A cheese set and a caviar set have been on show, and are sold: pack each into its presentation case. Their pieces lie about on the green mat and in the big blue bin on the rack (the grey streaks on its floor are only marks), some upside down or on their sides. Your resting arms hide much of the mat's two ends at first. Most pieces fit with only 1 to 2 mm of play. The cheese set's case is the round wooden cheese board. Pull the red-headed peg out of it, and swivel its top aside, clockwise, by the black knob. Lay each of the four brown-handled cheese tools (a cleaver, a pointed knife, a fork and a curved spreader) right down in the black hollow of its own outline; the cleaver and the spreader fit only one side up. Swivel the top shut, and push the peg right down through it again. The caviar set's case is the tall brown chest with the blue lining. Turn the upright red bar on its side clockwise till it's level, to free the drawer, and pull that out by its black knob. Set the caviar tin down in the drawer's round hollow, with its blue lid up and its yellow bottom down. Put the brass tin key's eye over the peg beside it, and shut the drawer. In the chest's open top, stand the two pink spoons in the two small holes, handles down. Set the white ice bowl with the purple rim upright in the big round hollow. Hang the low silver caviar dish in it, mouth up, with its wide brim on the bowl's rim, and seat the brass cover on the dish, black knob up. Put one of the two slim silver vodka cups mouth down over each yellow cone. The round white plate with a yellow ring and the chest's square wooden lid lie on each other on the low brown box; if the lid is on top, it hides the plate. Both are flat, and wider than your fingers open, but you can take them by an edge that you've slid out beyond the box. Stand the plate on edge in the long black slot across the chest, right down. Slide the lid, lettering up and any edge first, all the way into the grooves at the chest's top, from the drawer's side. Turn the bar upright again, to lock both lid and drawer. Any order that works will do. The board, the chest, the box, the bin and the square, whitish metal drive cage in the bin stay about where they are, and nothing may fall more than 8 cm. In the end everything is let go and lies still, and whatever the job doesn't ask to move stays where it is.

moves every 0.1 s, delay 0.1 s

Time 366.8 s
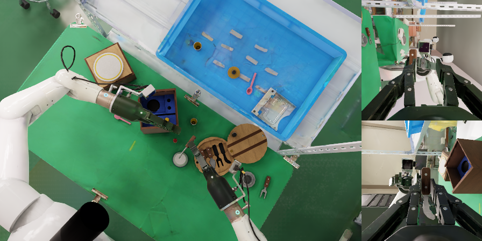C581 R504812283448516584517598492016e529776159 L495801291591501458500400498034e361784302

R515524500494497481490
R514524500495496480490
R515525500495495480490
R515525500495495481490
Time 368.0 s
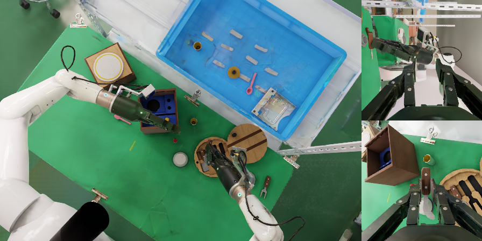C581 R523843282466569564585552488016e534762171 L495801291591501458500400498034e361784302

R512523502495490482490
R512524502495489483490
R513524501495489483490
R513524501495489483490
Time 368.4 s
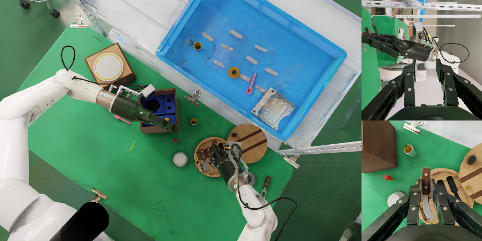C581 R529853283477581554596529498016e535760179 L495801291591501458500400498034e361784302

R512523502496488484490
R512523502496488484490
R512524501495488484490
R511523502495487484490
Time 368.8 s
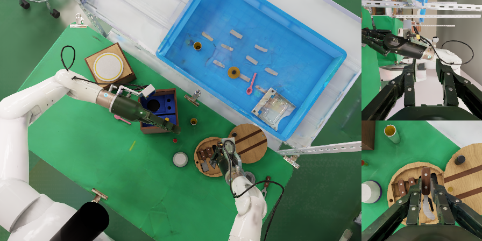C581 R535863282489588546599506512016e534759185 L495801291591501458500400498034e361784302

R510522502496488486490
R506515502497492491490
R502514500498496495490
R501515500499497497490
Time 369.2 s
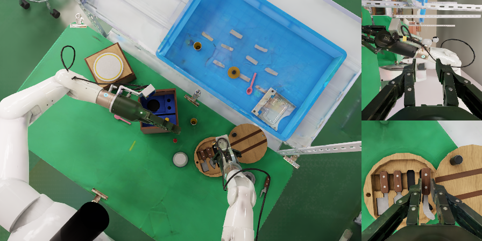C581 R539870283498591541596491525016e533760191 L495801291591501458500400498034e361784302

R500515499499497498490
R500513499499498498490
R499511499
R499510499499498498490
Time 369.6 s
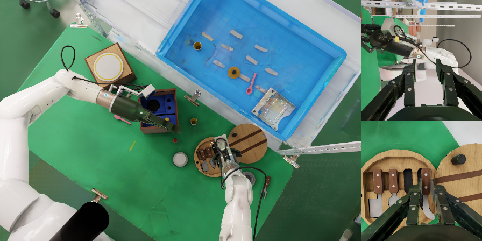C581 R540874283500591541595488528016e532762192 L495801291591501458500400498034e361784302

R499509499
R499509499499498499490
R500509499
R499506499
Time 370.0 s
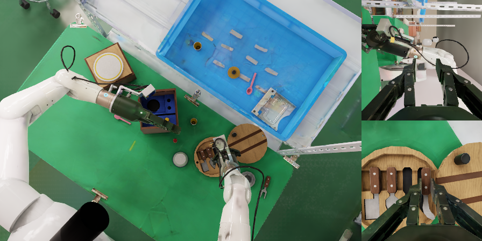C581 R541877283501592540594486530016e532764193 L495801291591501458500400498034e361784302

R497503500
R498502500
R498502499
R498502499
R498502499
hold
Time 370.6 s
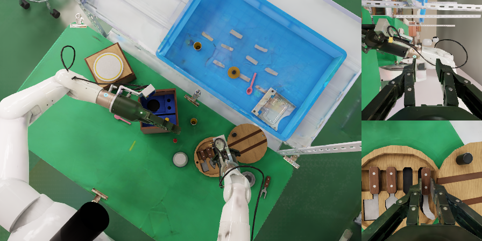C581 R540878283501592540594486530016e532764193 L495801291591501458500400498034e361784302

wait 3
R500501500500500499490
R500502501
R500502501
R500502500
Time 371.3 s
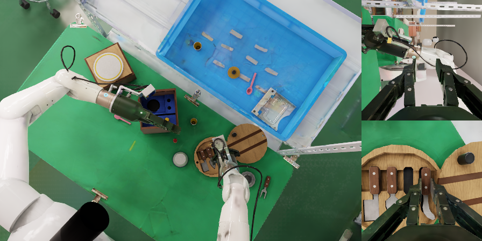C581 R540879283501592540594486530016e531765194 L495801291591501458500400498034e361784302

R501503500
R501503500
R500503500
R500502500
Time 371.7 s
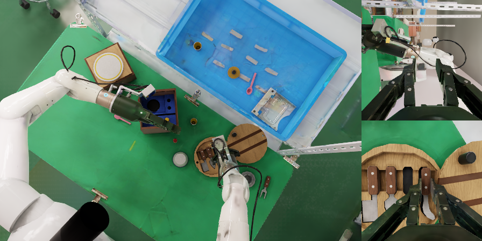C581 R540880283501592540594486530016e531765194 L495801291591501458500400498034e361784302

R500503500
R501504500
R501505499
R500500500
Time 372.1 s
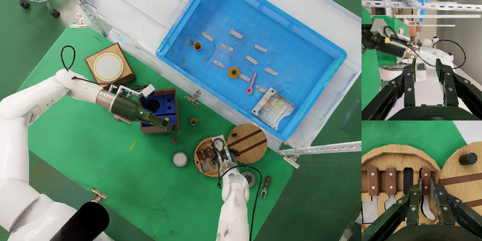C581 R540880284501592540594486530016e531765194 L495801291591501458500400498034e361784302

R500500500
hold
hold
hold
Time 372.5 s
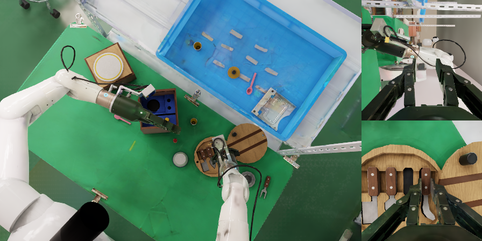C581 R540880284501592540594486530016e531766194 L495801291591501458500400498034e361784302

hold
R501500498
R501500496
R502500496
R503502498
R502504499
R502504500
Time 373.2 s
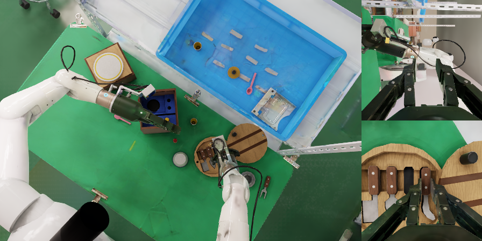C581 R540880284501592540594486531016e531766194 L495801291591501458500400498034e361784302

R502502499
R501501500
R501502499
R500503499
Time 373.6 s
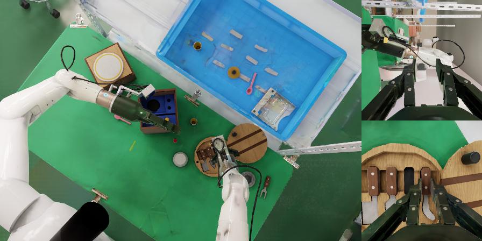C581 R540881283501592540594486530016e531766194 L495801291591501458500400498034e361784302

R501504498
R501504497
R501501498
R502498498
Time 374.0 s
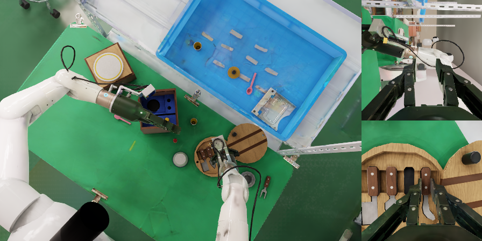C581 R540881284501592540594486530016e531766194 L495801291591501458500400498034e361784302

R502497498
R502497499
R502498499
R502501499
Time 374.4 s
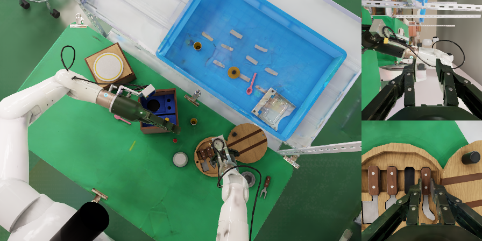C581 R540881283501592540594486531016e531766194 L495801291591501458500400498034e361784302

R502502499
R502504499
R500500500
R500500500
hold
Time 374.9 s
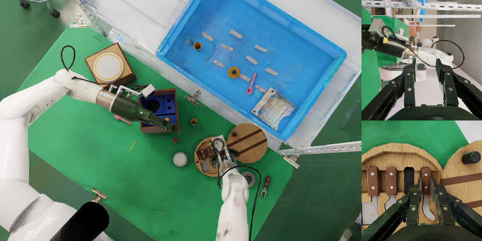C581 R540881283501592540594486530016e531766194 L495801291591501458500400498034e361784302

hold
hold
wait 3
R500500499500500500514
R500500499500500500505
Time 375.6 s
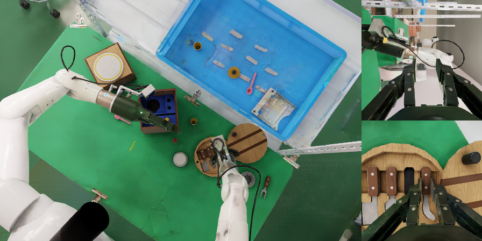C581 R540881284501592540594486530016e531766194 L495801291591501458500400498034e361784302

hold
hold
hold
hold
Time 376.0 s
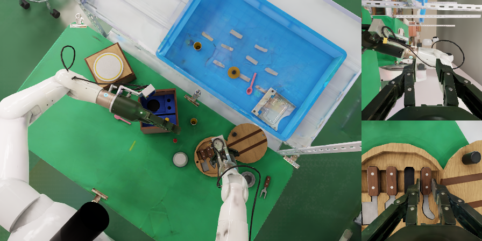C581 R540881283501592540594485530021e531766194 L495801291591501458500400498034e361784302

hold
R500494498
R500488495
R502475491
R502466486
R504476491
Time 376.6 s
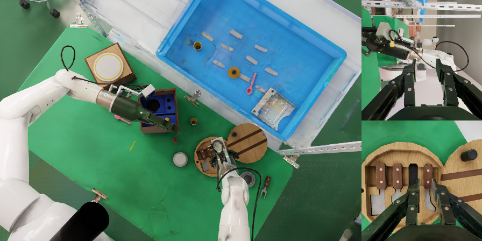C581 R538875280500592539594486531021e532763191 L495801291591501458500400498034e361784302

R505491497
R502499500
hold
hold
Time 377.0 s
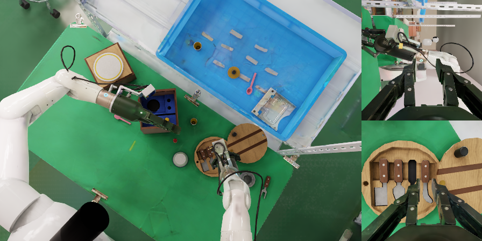C581 R539871279501592540594486530021e534760188 L495801291591501458500400498034e361784302

hold
R513499492500505501504
R525500482499510502500
R531500476499512503500
R518500485500507502500
R518501485500508502506
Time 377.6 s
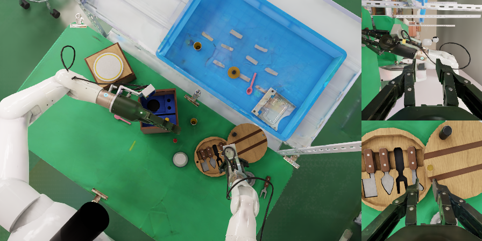C581 R549871273504592539597488519024e534759184 L495801291591501458500400498034e361784302

R523501481499511503506
R530501476499513502505
R517501486500507501500
R518500486500507501500
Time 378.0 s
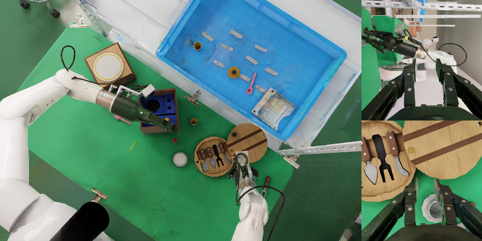C581 R558871265506593537599491506029e535759180 L495801291591501458500400498034e361784302

R523500482501510502500
R530501476500513502500
R518502484500508501500
R517502486500508500500
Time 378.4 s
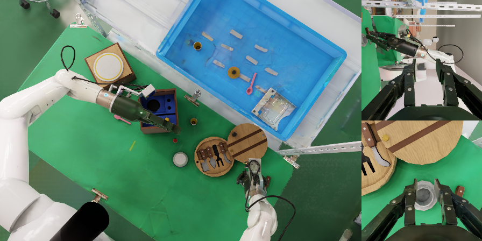C581 R568871258510593537599492493030e535759176 L495801291591501458500400498034e361784302

R523502482501510501500
R528502478501511500500
R518502485501508500500
R514504489500506500500
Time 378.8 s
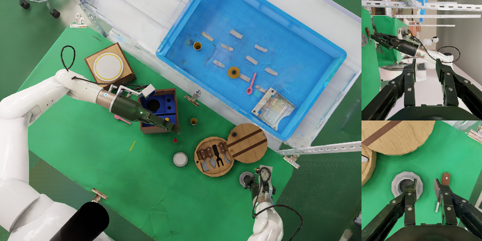C581 R576871252514592536598493480030e535759173 L495801291591501458500400498034e361784302

R514505489500506500500
R513505490501506500500
R510504492501505500500
R509503493500504500500
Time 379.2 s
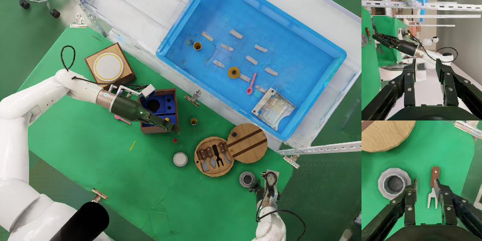C581 R582873248517592535596493472030e535760172 L495801291591501458500400498034e361784302

R507503495
R505503497500502500500
R503503497501503500500
R505502497
